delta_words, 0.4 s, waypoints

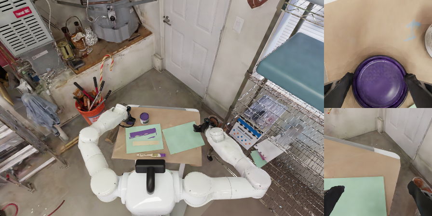R 282 1186 682, -19 64 74, 97 0 25, 84. L -246 1321 781, 14 94 31, 92 0 -40, 70. Camera 1349, 1 83 56, 100 -1 0

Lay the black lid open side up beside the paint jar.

R right 0 tipaway 0 open 1 L left 3 down 9 away 4 tipaway 0 close 41
